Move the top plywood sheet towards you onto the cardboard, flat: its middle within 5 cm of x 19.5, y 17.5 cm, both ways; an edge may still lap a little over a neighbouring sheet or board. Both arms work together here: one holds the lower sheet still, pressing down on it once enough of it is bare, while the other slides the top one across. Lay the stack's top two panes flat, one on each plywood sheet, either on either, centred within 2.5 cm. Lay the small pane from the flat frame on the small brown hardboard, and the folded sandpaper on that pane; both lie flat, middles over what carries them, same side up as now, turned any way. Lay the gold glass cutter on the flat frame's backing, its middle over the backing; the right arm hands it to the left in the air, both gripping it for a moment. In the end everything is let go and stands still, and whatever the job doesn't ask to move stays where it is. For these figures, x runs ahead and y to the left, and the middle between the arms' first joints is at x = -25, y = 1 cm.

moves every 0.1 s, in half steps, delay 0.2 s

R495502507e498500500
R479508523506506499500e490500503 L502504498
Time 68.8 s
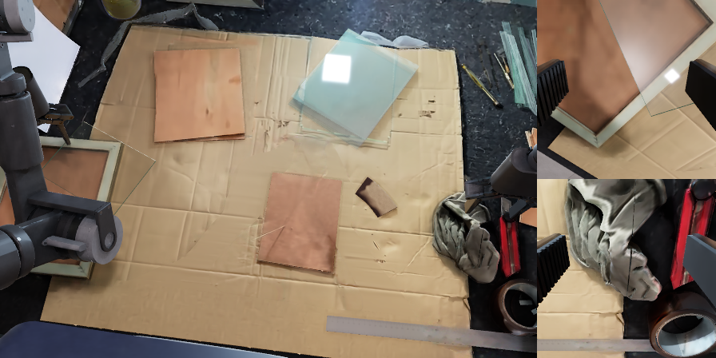C564 R599723337497600499599503488074e618690280 L394712362497600494582505558074e411688317

R453516543512508500500e483504506 L502504498
R425522559515510504500e473506510
R399526572519512507500e463504513
R372524582521512509500e458506514
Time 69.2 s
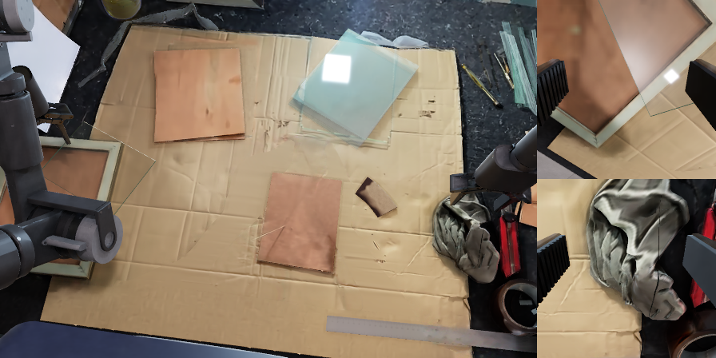C564 R592726344497600506599504485074e615691280 L394712362497600494581505558074e411687317

R345522578522512515500e454504516
R322514573525512521500e452504515
R307508563526512525500e450504515
R294500546522510527500e448502515
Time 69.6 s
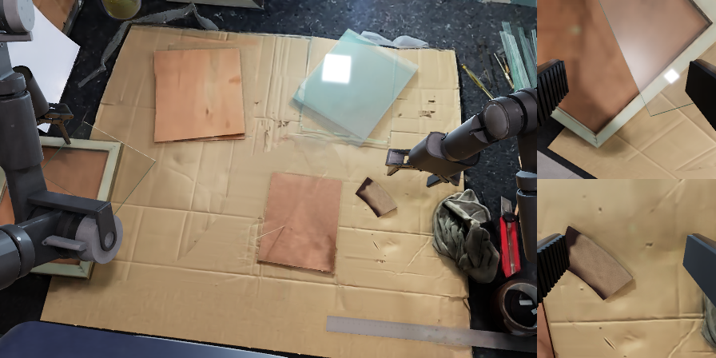C564 R562731362488596524595518476074e607692283 L394712362497600494581505558074e411687317

R288490529520508531500e448498515
R290480511517508536500e451498513
R301478491513504535500e455496512
R319474478509502533500e459496512
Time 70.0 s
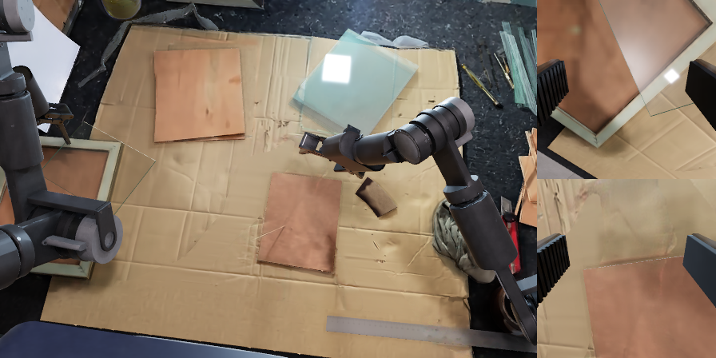C564 R522730370471587540587541474074e597693285 L394712362497600494581506558074e411687317

R347474471506500529500e465496509
R377476469504498526500e473496508
R412482474500498518500e481496507
R454492486499500508500e487496506
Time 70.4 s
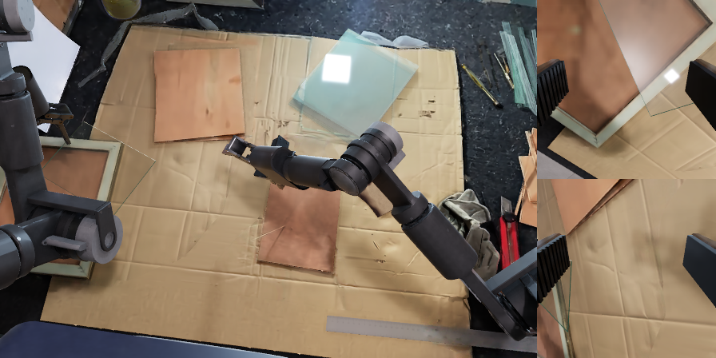C564 R480724365449572547571566476074e588693287 L394712362497600494581506558074e411687317

R486496498e496498503
R503500504
R507502507
R505502507
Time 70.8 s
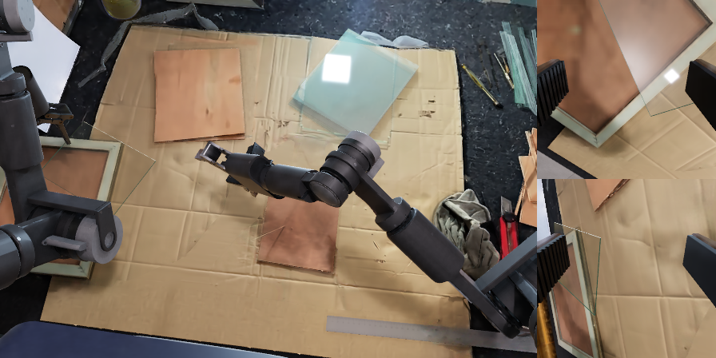C564 R470722362444568546566571476074e586692287 L394712362497600494581506558074e411687317

R505502505
R505500503
hold
hold
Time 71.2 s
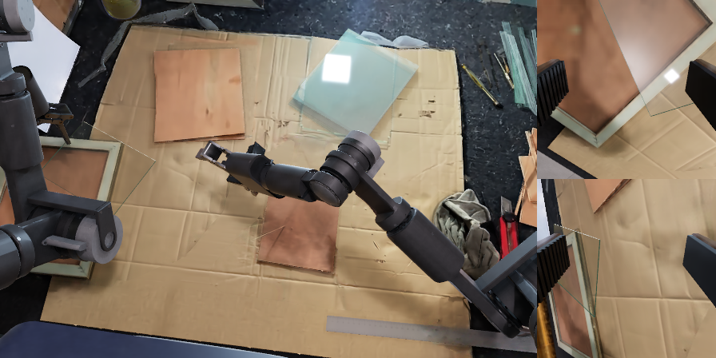C564 R470722362444568547567571476074e586692288 L394712362497600494581506558074e411687317

R490504499500500502500e498502498
R457508498501500510500e490502497
R423516495500498518500e478502499
R397524488499496522500e468500500
R386528481497498525500e462500501
R386526479500498526500e458498500
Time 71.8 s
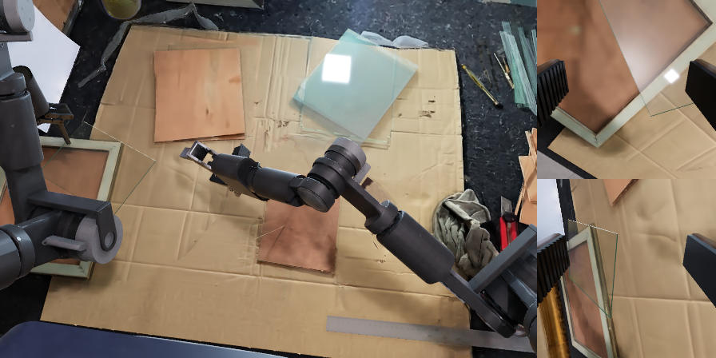C564 R459723363437562547559577477074e583692288 L394712362497600494581506558074e411687317

R398526476501496524500e462498499
R414522476501498522500e465498499
R437512480500498516500e472498500
R462508485499498508500e482498500
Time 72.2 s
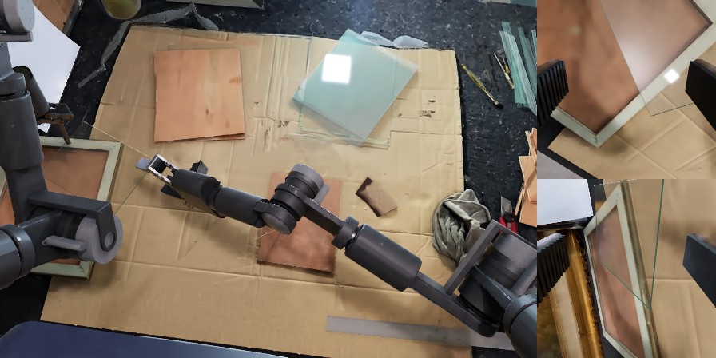C564 R436728359426548547542588477074e575692288 L394712362497600494581506558074e411687317

R485504494e492498501
hold
hold
hold
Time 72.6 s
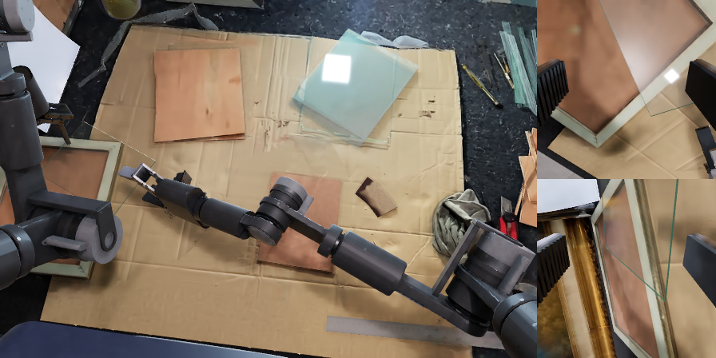C564 R429730356423544546538590477074e571692287 L394712362497600494581506558074e411687317

hold
R502512500500500500476
R504524501500500500476
R506528501500500500483
R506528499500500500476
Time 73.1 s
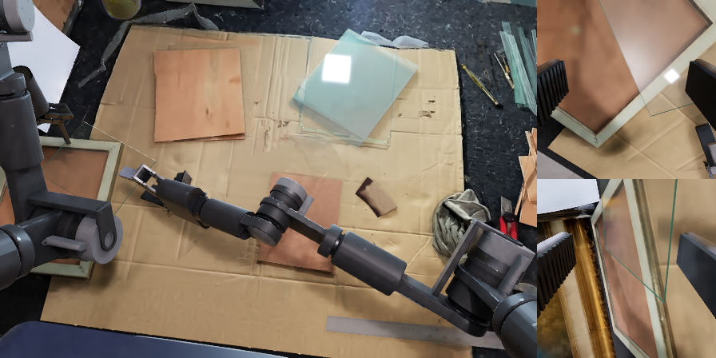C564 R429731357423544546537590477058e571692287 L394712362497600494581506558074e411687317

R504530499500500500478
R504526501500500500484
R498520502
R493514505
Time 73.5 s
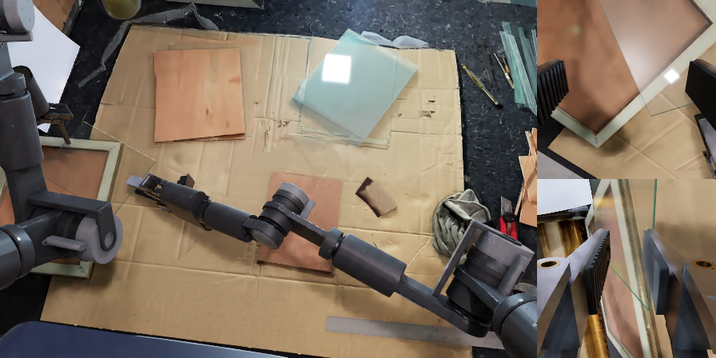C564 R430735357422543546537590478022e572692287 L394712362497600494581506558074e411687317

R491512505
R489510506
R485506508
R481502511
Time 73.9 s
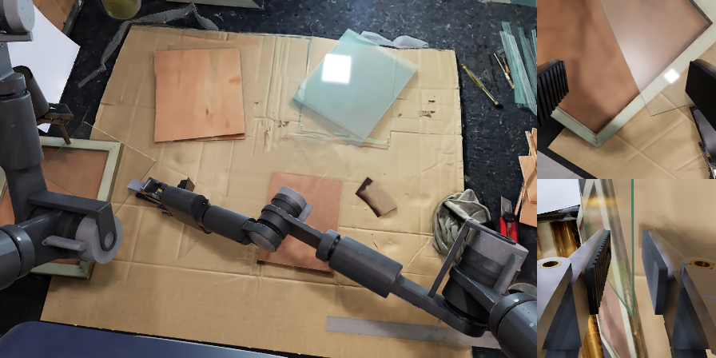C564 R429740358422543546537590477022e570691287 L394712362497600494581506558074e411687317

R479496511
R477494511
R488494504502498500490
R500496498502498500490
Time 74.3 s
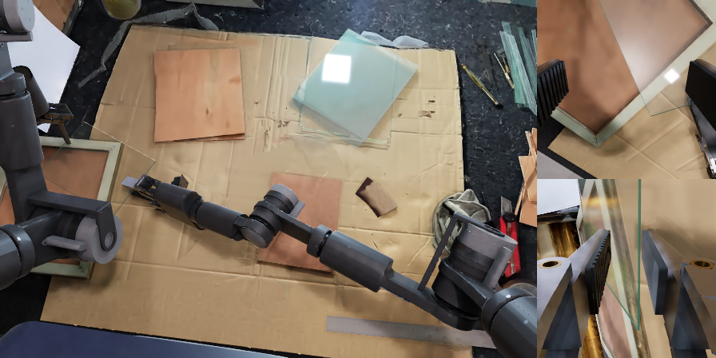C564 R426741359423544546537590477022e566689289 L394712362497600494581506558074e411687317

R504498497500500500481
R506500497500500500489
hold
hold
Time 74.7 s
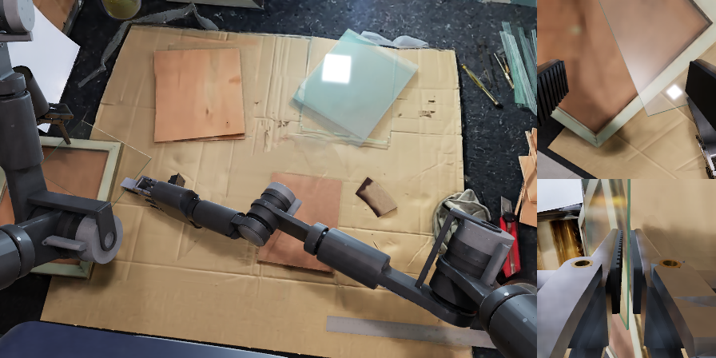C564 R424739360422543546537590478005e565688290 L394712362497600494581506558074e411687317

R500486500505500509500
R500474500513500518496
R504488499508500511496e513512490
R504492497505500509497
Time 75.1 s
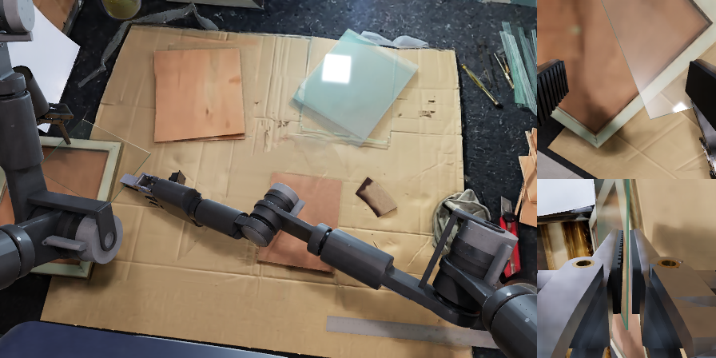C564 R424736361420537547532593481004e567688290 L394712362497600494581506558074e411687317

R502478500508502515498
R502482500508500511498
R502482498506500511498
R499478496508500513499
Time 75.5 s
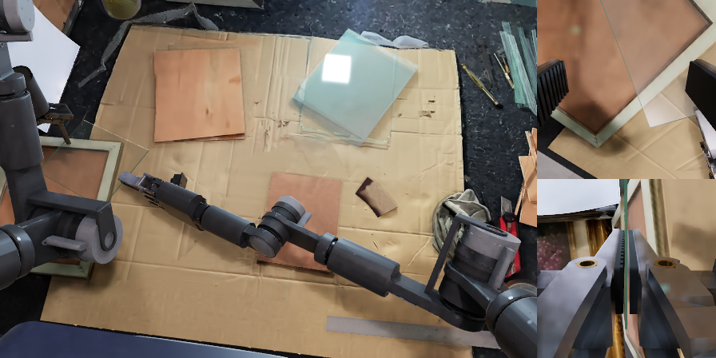C564 R424732360417526549523596487002e569690289 L394712362497600494581506558074e411687317

R502480500508500511499
R502492500
hold
hold
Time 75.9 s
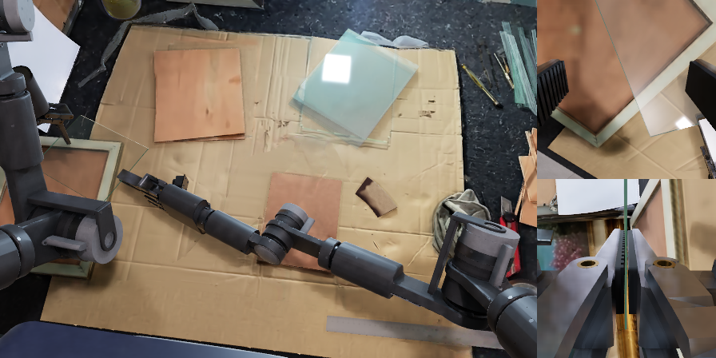C564 R425729359415517550515598491002e571689289 L394712362497600494581506558074e411687317

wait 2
R511498505502498500499e511492509
R546496514510496499499e543480522
R594494521520492497499e586464535
R640496521522488495499e623444544
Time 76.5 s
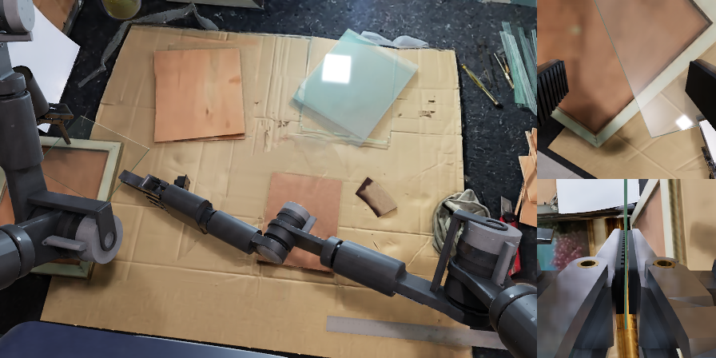C564 R427728360415516550514599493002e574688291 L394712362497600494581506558074e411687317

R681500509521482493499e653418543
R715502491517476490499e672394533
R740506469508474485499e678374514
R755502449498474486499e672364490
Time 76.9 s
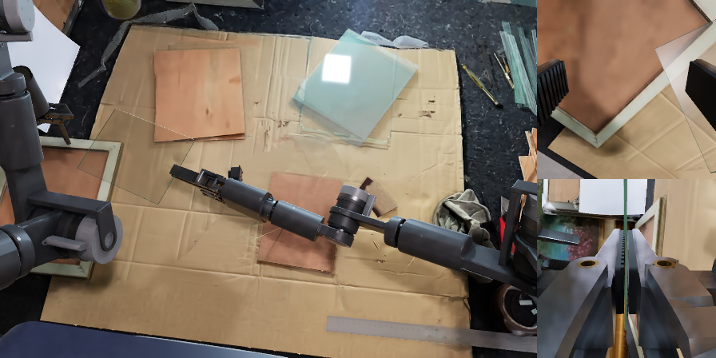C564 R456726360409510541515599508002e599675298 L394712362497600494581506558074e411687317

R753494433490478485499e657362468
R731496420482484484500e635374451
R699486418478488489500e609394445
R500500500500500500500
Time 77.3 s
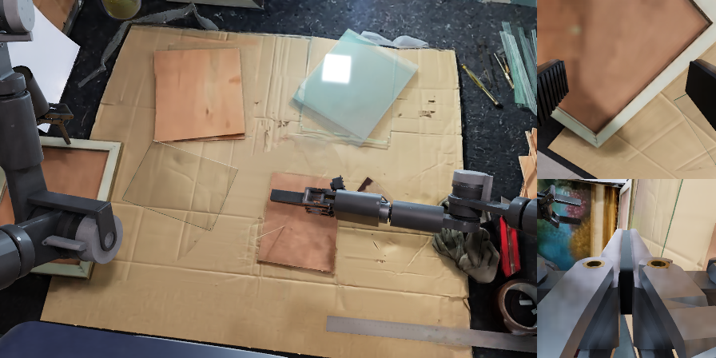C564 R505725345404519521521598506000e631650297 L394712362497600494581506558074e411687317

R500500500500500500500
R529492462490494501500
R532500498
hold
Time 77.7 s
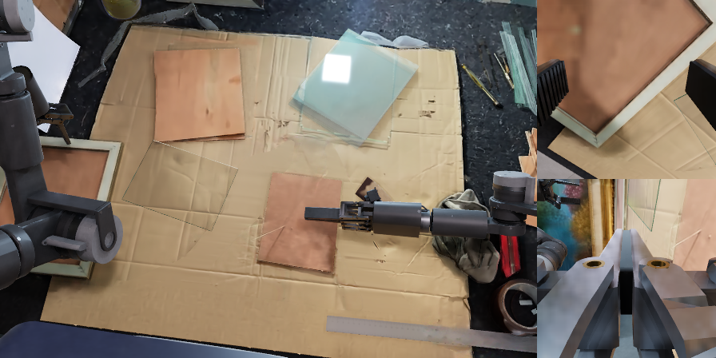C564 R518723337404522515522598501000e639642293 L394712362497600494581506558074e411687317

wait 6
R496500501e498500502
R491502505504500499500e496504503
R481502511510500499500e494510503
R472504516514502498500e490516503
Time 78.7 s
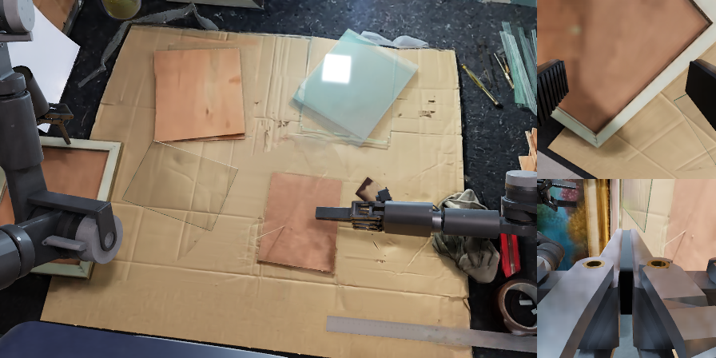C564 R521723338404523516523597501000e641639292 L394712362497600494581506558074e411687317

R465504521516504498500e488520504
R457504524520504497500e486526504
R449504527524504495500e482530504
R444504530525506494500e480534505
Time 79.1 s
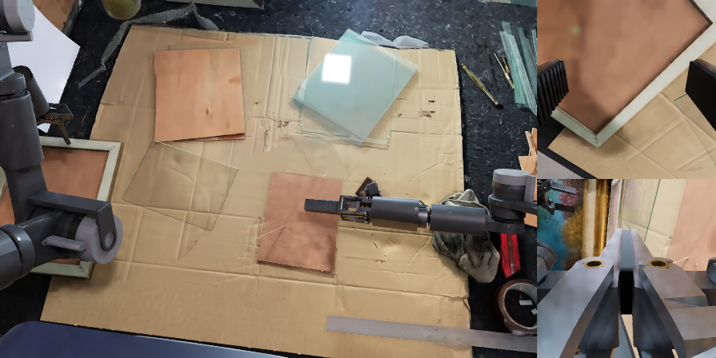C564 R514724343405523521526596513000e639643293 L394712362497600494581506558074e411687317

R442500532527506494500e476538505
R440502533527506492500e474542504
R436502535527508490500e472544504
R436500535529508488500e470548502
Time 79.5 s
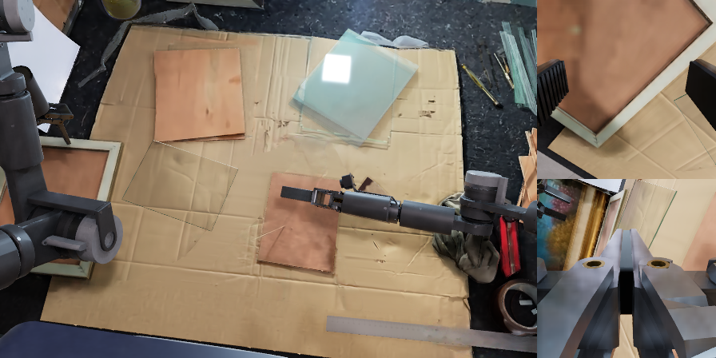C564 R503725350407523530532589532000e635650294 L394712362497600494581506558074e411687317

R438500535528508486500e468550500
R440496534528508484500e465550499
R442498534526508482500e463552495
R446498530524506483500e461554493
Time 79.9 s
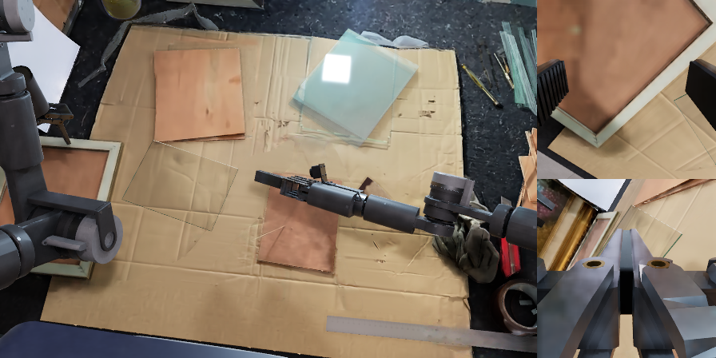C564 R491726359413525541545575549000e628660294 L394712362497600494581506558074e411687317

R451500527524506481500e460552491
R457498524523506477500e460552489
R462500519519504477500e460552485
R468504515513502478500e459552483
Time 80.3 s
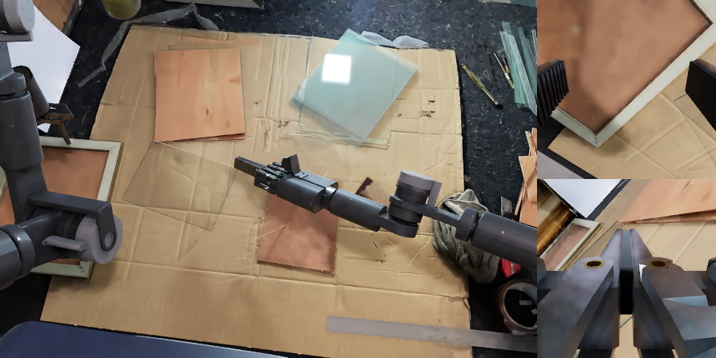C564 R481726367420530551559555559000e620671293 L394712362497600494581506558074e411687317

R473508512513502476500e457550482
R479508509511500474500e457546482
R482510502509498475500e459544481
R488510498507496477500e461542479
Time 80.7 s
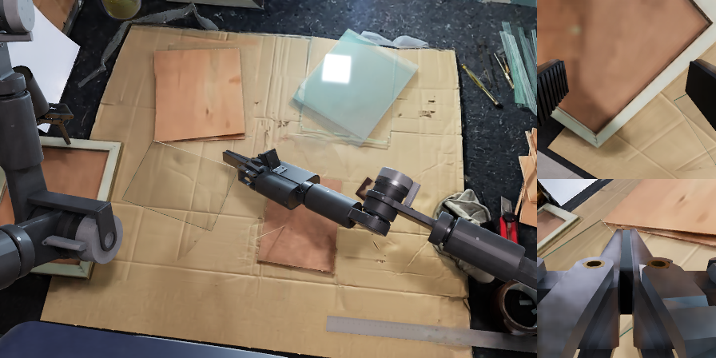C564 R476728370427538557568537564000e613680290 L394712362497600494581506558074e411687317

R491510493503494477500e461540477
R495512493501494480500e463536479
R496514488501492480500e465532479
R498514486502490482500e467530478
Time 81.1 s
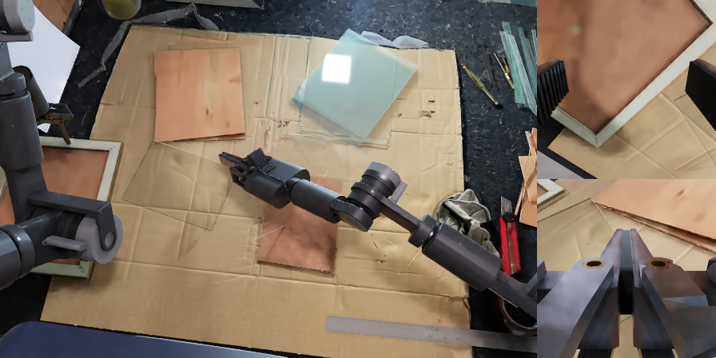C564 R474730371434549557571518568000e604689286 L394712362497600494581506558074e411687317

R502512484500490484500e469526478
R504512483498490486500e473524479
R502512482498492488500e473520483
R502508484499492490500e478516485
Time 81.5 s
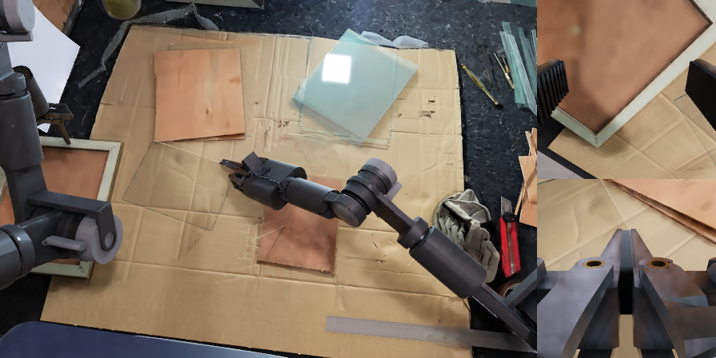C564 R475734368438559552567505574000e597695282 L394712362497600494581506558074e411687317

R502508486497492492500e480514487
R503506490497494494500e484510490
R501504492499496496500e489508493
R501502494e495504495
